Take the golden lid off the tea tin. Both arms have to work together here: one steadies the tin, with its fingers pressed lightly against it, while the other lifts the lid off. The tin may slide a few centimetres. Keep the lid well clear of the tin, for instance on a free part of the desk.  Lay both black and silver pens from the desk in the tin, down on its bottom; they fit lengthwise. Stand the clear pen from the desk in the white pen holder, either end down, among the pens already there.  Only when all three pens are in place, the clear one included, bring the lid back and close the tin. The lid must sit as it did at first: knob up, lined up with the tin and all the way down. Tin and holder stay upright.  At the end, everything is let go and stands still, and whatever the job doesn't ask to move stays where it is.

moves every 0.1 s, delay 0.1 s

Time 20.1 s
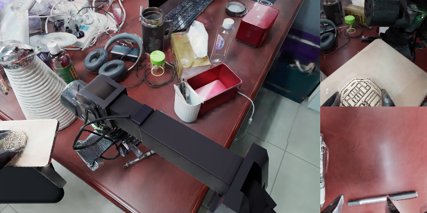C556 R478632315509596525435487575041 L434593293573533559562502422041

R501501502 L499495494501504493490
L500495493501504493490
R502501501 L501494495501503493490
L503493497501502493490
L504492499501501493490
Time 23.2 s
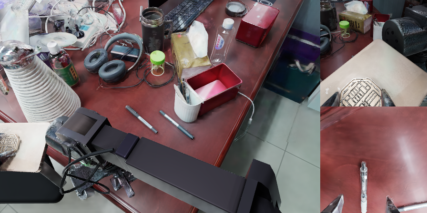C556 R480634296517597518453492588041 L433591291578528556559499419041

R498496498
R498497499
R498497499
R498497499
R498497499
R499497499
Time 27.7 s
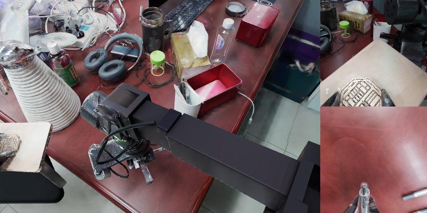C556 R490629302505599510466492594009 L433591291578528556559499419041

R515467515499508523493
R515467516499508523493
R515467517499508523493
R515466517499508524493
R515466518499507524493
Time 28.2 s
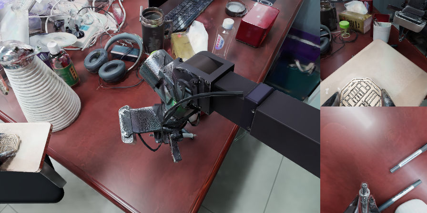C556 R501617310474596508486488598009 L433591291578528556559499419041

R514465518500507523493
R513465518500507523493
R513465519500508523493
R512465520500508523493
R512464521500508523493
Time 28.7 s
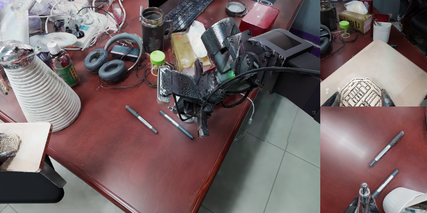C556 R511605319447584512505489599009 L433591291578528556559499419041

R511463521500508524493
R511463522500508524493
R508463524500507524493
R506464525500507523493
R502471522500506520493
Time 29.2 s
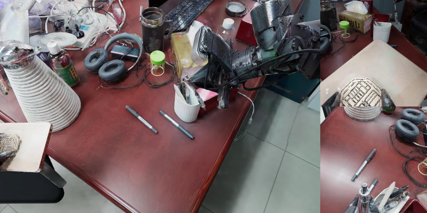C556 R519592332423561521525498597009 L433591291578528556559499419041

R499478517501505517493
R497482512501503514493
R498484510501503512493
R498485506502501509493
R497488505502501508493
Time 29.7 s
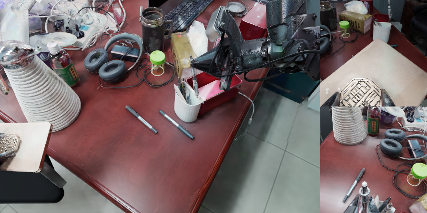C556 R519589338416548527532504595009 L433591291578528556559499419041

R496489505502502510493
R496489506501503511493
R497486507502503512493
R497484505503502510493
R498484502504500507493
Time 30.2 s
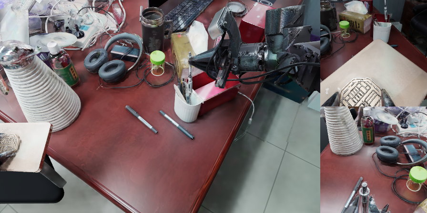C556 R518590342413539531537511592009 L433591291578528556559499419041

R498484499504499504493
R499486498504498503493
R499487498503498502493
R499487497503499502493
R499489498503499502493
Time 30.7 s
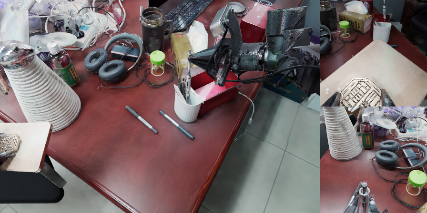C556 R518588342412535532537511592009 L433591291578528556559499419041

R499493499
hold
hold
hold
R503507498
R505514495
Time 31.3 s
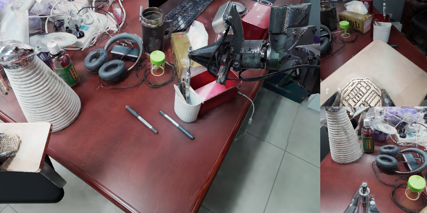C556 R518586342411533532537510593009 L433591291578528556559499419041

R506519494
R505519495
R503521496
R502523497
R502524498
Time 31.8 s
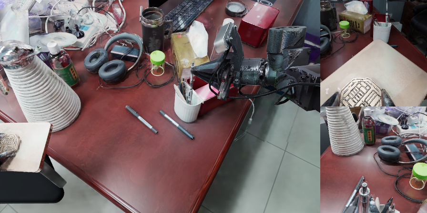C556 R520598339411533532537512592009 L433591291578528556559499419041

R502524499
R501517500
R501515500
R501514500
R501513500
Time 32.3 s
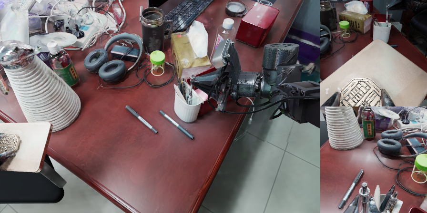C556 R521605338411533532537511592009 L433591291578528556559499419041

R500511499
R500510499
R501511500
R501511500
R501511499
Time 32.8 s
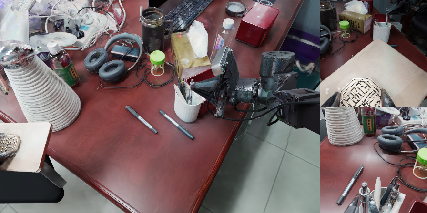C556 R521610338411533532537510592009 L433591291578528556559499419041

R500510499
R500508500
R500506500
R500504500501500500527
R500503500501500500527
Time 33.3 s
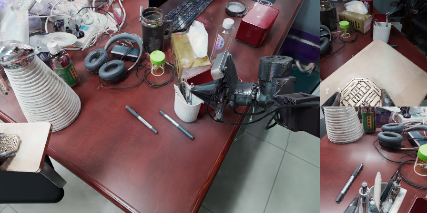C556 R521612338411532532537510592016 L433591291578528556559499419041

R500503500501500500518
R500503500
R500503500
R500503500
R500502500
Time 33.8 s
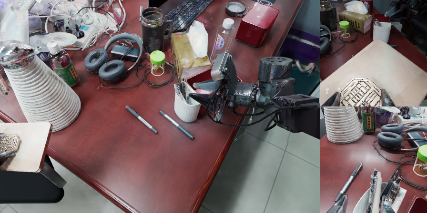C556 R521612338411532532537509592033 L433591291578528556559499419041

hold
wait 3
R510498496499501497500
R521495491498502495500
R521500484496505489500
R514508479494507484500
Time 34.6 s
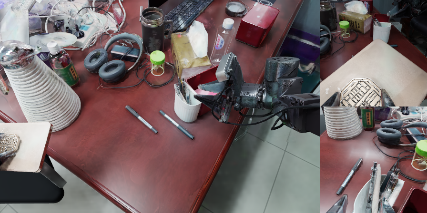C556 R527611335414538534540508591033 L433591291578528556559499419041

R504518477492508481507
R500522477492509480507
R498523478492509480506
R498522479493509480500
R498522480493510480500
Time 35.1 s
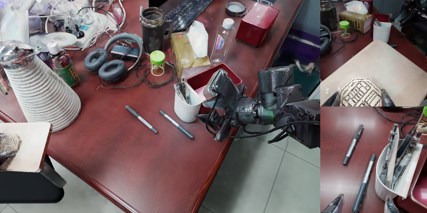C556 R526620324434566537552503586042 L433591291578528556559499419041

R499521482493510482500
R501514488495508488500
R502513493496507489500
R502512495496507489500
R501512496496506490500
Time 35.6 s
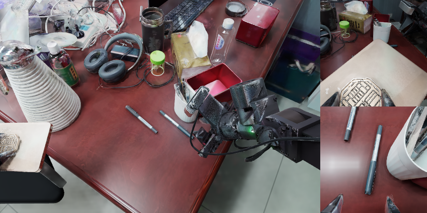C556 R525627318453580537559497581042 L433591291578528556559499419041

R502510498497506491500
R502505499498504494500
R501504501498504494500
R501505503497505493500
R501507502497505491500
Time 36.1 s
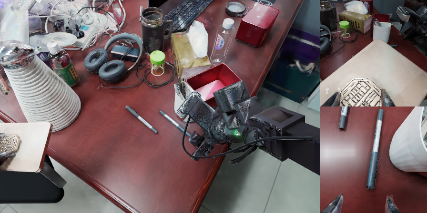C556 R525631317465587536563493577042 L433591291578528556559499419041

R502507502497506490500
R502505501498505492500
R503502501499503496500
R503500500
R502499501
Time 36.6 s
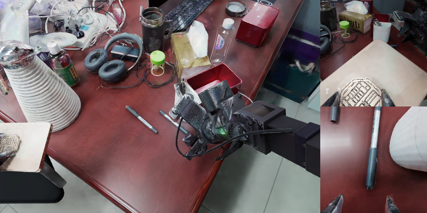C556 R525634317474590534565490575042 L433591291578528556559499419041

R502499501
R503499501
R502499500
hold
hold
hold
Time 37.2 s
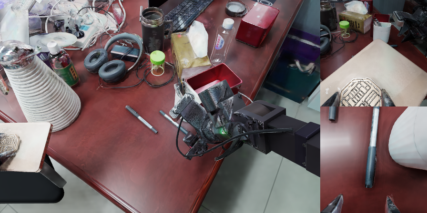C556 R525633317475591534566490575042 L433591291578528556559499419041

hold
R499509505500502500490
R497517509500504500490
R497520510500505500494
R498512506
R498510504
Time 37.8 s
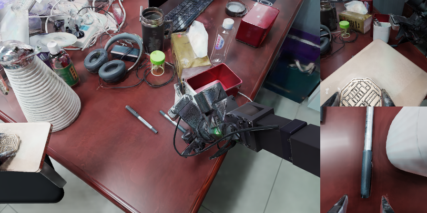C556 R525639320477591535569490571032 L433591291578528556559499419041

R497511504
R497512503
R498510503500501500500
R499507502
R499507502
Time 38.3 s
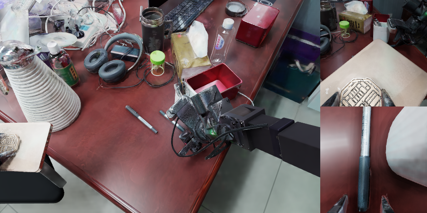C556 R524642322477591536570490570032 L433591291578528556559499419041

R498508502
R498508502
R499506501
R499504501
R499504501500500500468
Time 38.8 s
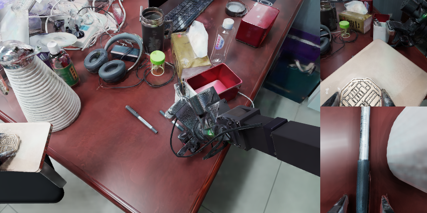C556 R523644323477591536570490570032 L433591291578528556559499419041

R500503500500500500468
R500502500500500500483
R499502500500500500488
R500502500500500500488
R500501499500500500488
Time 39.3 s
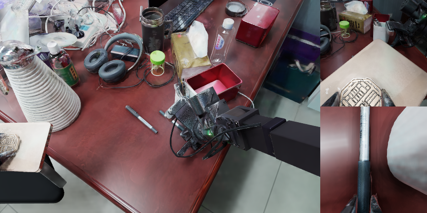C556 R523645323477591536570490570013 L433591291578528556559499419041

hold
hold
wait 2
R501492492
R502483484
R502474480
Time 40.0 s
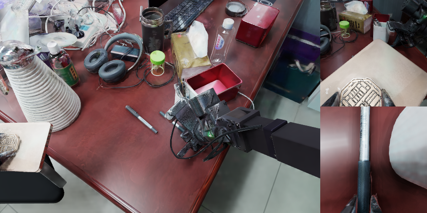C556 R523643320478591535570490571013 L433591291578528556559499419041

R503471480
R505462481
R506453483
R504457493502507504490
R503468500503513508490
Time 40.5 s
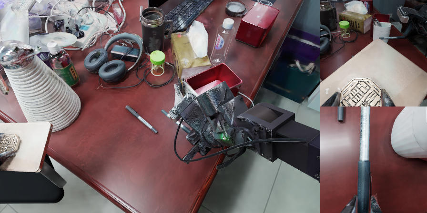C556 R525624312476590537572490569013 L433591291578528556559499419041

R503476505503517510490
R502475508504518511490
R502474511504519512490
R501473514504519513490
R501473516504519514490
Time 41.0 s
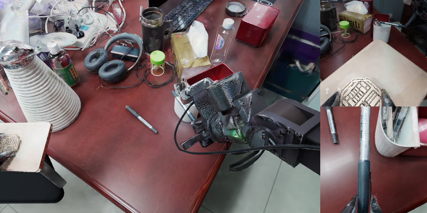C556 R526615314474584547589502546013 L433591291578528556559499419041

R501473516503518514490
R502474517503518514490
R502475517502518514490
R502476517501519514490
R502476518500519514490
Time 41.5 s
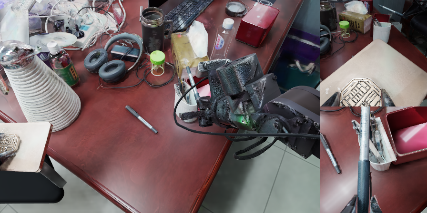C556 R526605321472577557596521519013 L433591291578528556559499419041

R504480519498518513490
R504482519498518513490
R503484519497518513490
R503484520496518512490
R504486521495518512490
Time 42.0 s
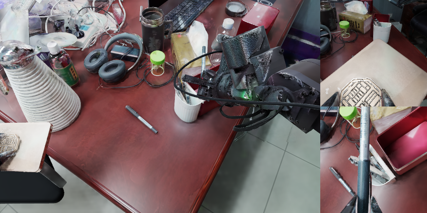C556 R527598329473575561591540491013 L433591291578528556559499419041

R505489521494518512490
R505493522493518511490
R504496522492517511490
R503501521492517510490
R503504520491518509490
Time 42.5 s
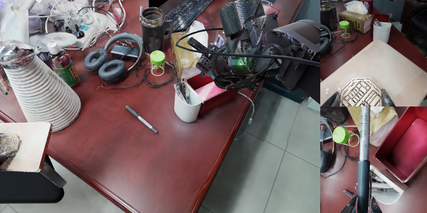C556 R528597340478578559576551461013 L433591291578528556559499419041

R503508519491518509490
R504511518490518508490
R504513516490518507490
R503513513490518507490
R502508507494512504490
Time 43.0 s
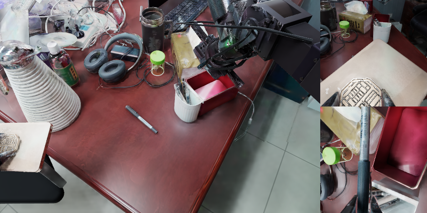C556 R529603348484585551555550433013 L433591291578528556559499419041

R502507506495510503490
R502505508495510503490
R503507508495510503490
R503506505496508502490
R502504504496508502490
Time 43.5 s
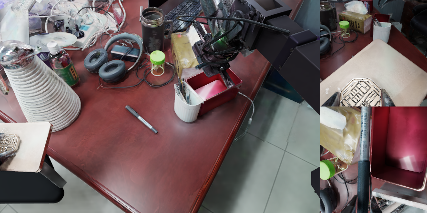C556 R529607351488588546542546422013 L433591291578528556559499419041

R502503504496508502490
R503505503496509501490
R503505503495509501490
R502503503496507501490
R503501501498504500490
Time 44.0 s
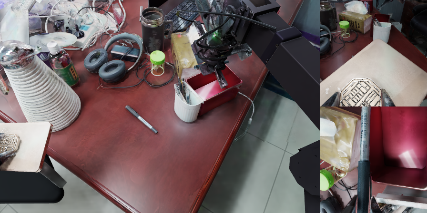C556 R528610353490591541531542415013 L433591291578528556559499419041

R503499500
R503497501
R503497501
R503497501
R502497500
R502498500
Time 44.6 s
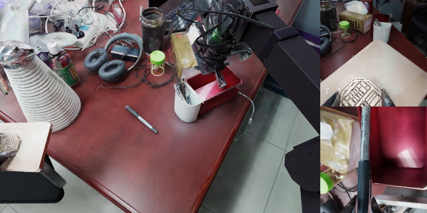C556 R528610353491591540529541414013 L433591291578528556559499419041

hold
hold
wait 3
R500506500498499499490
R500513500496498499490
R501521501494497498490
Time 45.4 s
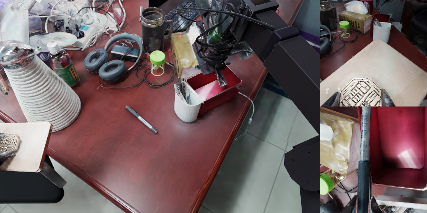C556 R529610353492591540529540413013 L433591291578528556559499419041

R500526501493497498490
R499526501493496499490
R498526501493496499490
R498525501494496499490
R498523500494497499490
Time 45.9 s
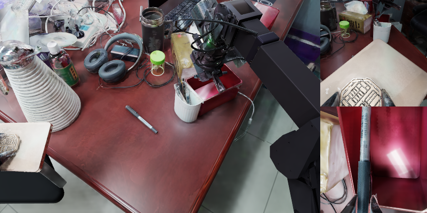C556 R530623354494595530534530411013 L433591291578528556559499419041

R498517500495497500490
R499514499496498500490
R499512499497498500490
R498511500497498500490
R498510500
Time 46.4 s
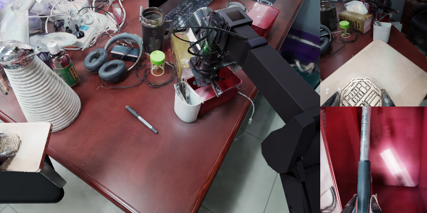C556 R530628355495597525536525410013 L433591291578528556559499419041

R499510499
R499509499498498500490
R499508500
R498507500
R498507500
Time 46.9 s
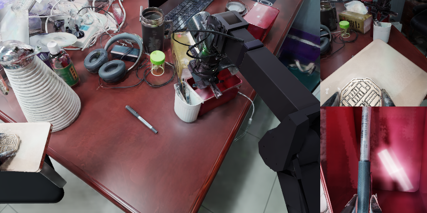C556 R530631354495597523537523410013 L433591291578528556559499419041

R498505500498499501514
R498504500498499501509
R499504498498499500506
R499503498
R499502498
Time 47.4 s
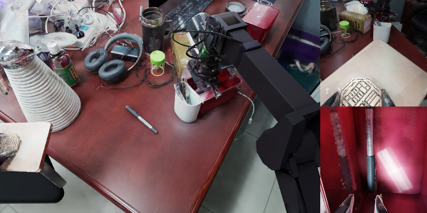C556 R530632355495597523537523410022 L433591291578528556559499419041

R499502498
R499502499
hold
hold
hold
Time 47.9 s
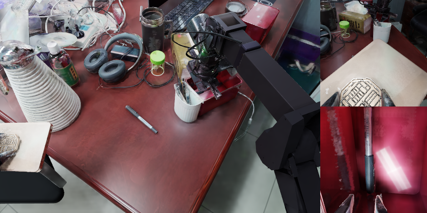C556 R530633354495598521538522410022 L433591291578528556559499419041

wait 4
R499491499502501501500
R498482498503502501500
R497474498505502502500
R498471497505502502500
R498473493504494500505
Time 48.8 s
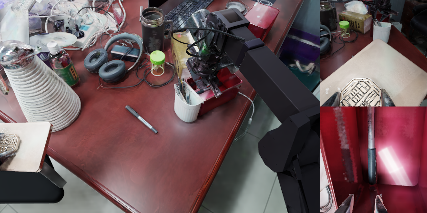C556 R529626354493597525537526411022 L433591291578528556559499419041

R498476488503486497505
R496478483503481496509
R494479481504479496507
R492481482504479496509
R490482484505478497506
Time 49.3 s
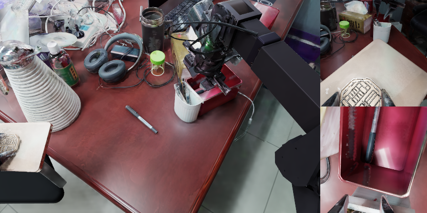C556 R527618346491596526558526423033 L433591291578528556559499419041

R488485483504478497509
R487485483504479497507
R485487482504479497500
R484489482504479497500
R482492484504479497500
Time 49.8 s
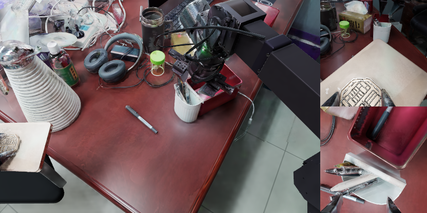C556 R521612337487596526582525449043 L433591291578528556559499419041

R481495485504479497500
R480498486504479497500
R479500487504479497500
R478503490504479497500
R477505492504479497500
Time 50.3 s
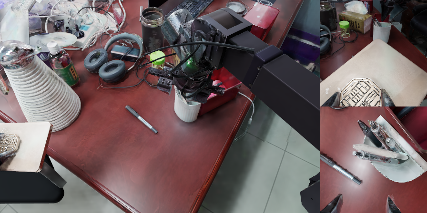C556 R512613330484596525596521480043 L433591291578528556559499419041

R478507495504479497500
R478511496504479497500
R479516498503479497500
R479517499503479497500
R479517501503479497500
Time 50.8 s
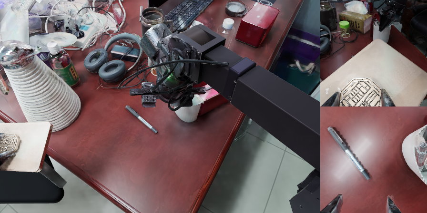C556 R502617327481595523598516515043 L433591291578528556559499419041

R480517502503478496500
R481518504504478497500
R483516504504480498500
R488510504503487499500
R491510503502489499500
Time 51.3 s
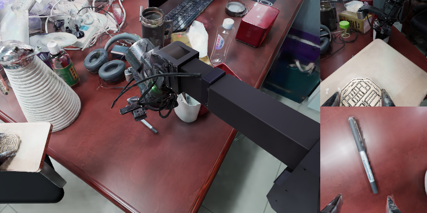C556 R494626328479596520589510545043 L433591291578528556559499419041

R491509504502488499500
R491509504502489499500
R492507503502490499500
R494503502502494500500
R495502503502494501500
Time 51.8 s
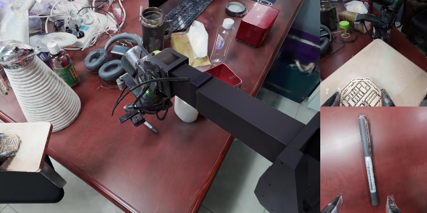C556 R492631329480596519580506559043 L433591291578528556559499419041

R496504503501493500500
R496507503501491500500
R497508503501490499500
R497504503502492500500
R498502502501496500500
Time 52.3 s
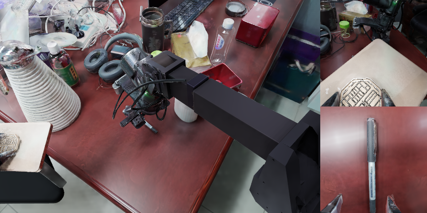C556 R490633330479596517572503569043 L433591291578528556559499419041

R498500502
R499499502
hold
hold
R498509505498500499492
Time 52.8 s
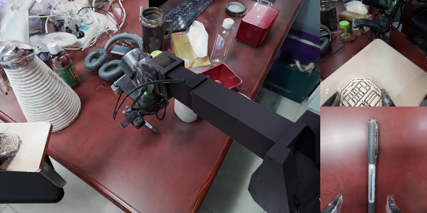C556 R490634331479596517571503571043 L433591291578528556559499419041

R498517508497500498492
R500516505497499498495
R500513503497499498493
R498510505499499498493
R499513504498500498500
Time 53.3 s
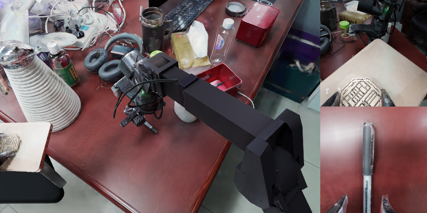C556 R489640334481597514570504571032 L433591291578528556559499419041

R501510502
R501507502
R500506502
R499507503
R499505502
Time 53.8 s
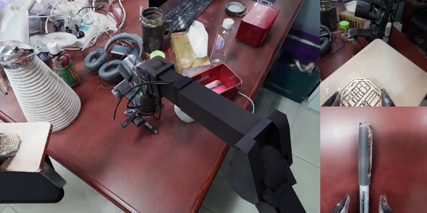C556 R489644334482598512570504571030 L433591291578528556559499419041

R499506501
R499506502
R499506501
R500505500
R500503500
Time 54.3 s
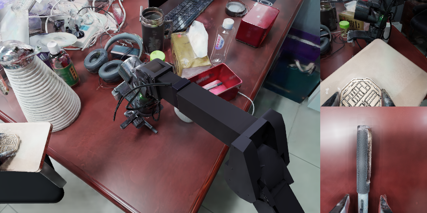C556 R488646335482598513570504571030 L433591291578528556559499419041

R500503501500500499471
R500502501500500499471
R501502500500500499486
R502502499500500499492
R502502499500500499492
